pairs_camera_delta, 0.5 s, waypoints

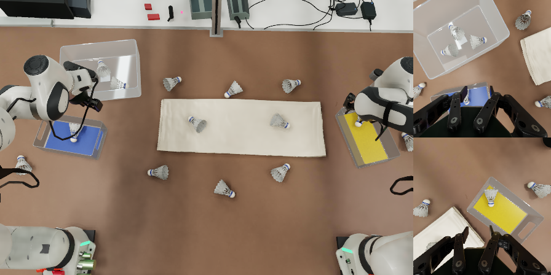R 564 -83 1185, 1 32 95, 79 57 -20, 58. L -444 -119 1192, 5 26 96, 93 33 -14, 62. Camera 1241, -1 -33 -94

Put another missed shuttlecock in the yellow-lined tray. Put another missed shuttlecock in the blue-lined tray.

R: position x=-164 y=+110 z=-44 rotation rx=-1.1 ry=+3.3 rz=+9.2 grip=+4 | L: position x=+194 y=-117 z=+45 rotation rx=+4.3 ry=+11.4 rz=+20.2
